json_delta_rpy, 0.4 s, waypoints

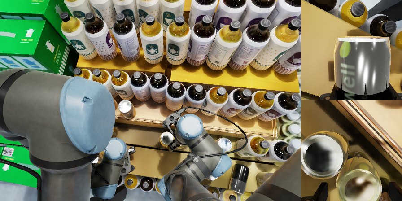R 390 -94 117, 0 0 -100, 71 -70 0, 88. L 283 189 39, -10 15 -98, -44 88 18, 63. Camera 288 -30 950, 31 12 -94, 14 -99 -8

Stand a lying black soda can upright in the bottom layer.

{"right": {"position": {"x": -15.7, "y": -4.7, "z": 91.8}, "rotation": {"roll": 11.3, "pitch": -10.7, "yaw": 14.2}}, "left": {"position": {"x": 16.6, "y": -61.7, "z": 65.5}, "rotation": {"roll": -7.5, "pitch": 9.1, "yaw": 18.0}, "grip": 0.27}}
